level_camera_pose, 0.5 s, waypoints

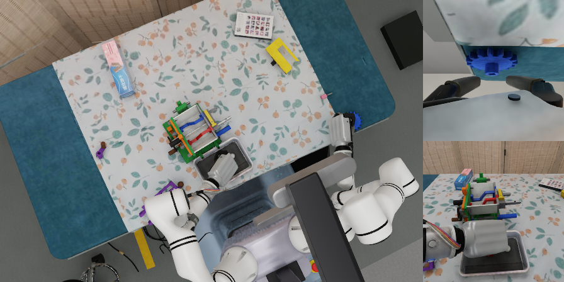R 514 1345 216, 68 64 35, -45 0 89, 32, tips -11 70 130, -10 125 137, -17 87 82, -34 86 77, -53 91 74. L 33 1355 61, -22 94 27, 78 0 63, 19, tips -5 73 133, -4 117 140, 7 85 85, 25 87 81, 44 93 78. Camera 1385, 0 99 11, 100 0 0
R628836304568564535455500589032t500500500i500500500m500500500r500500500l500500500 L508839265478594527578500563019t500500500i500500500m500500500r500500500l500500500

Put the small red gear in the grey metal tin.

R628836304568564535455500589038 L509840265478594527578500563000
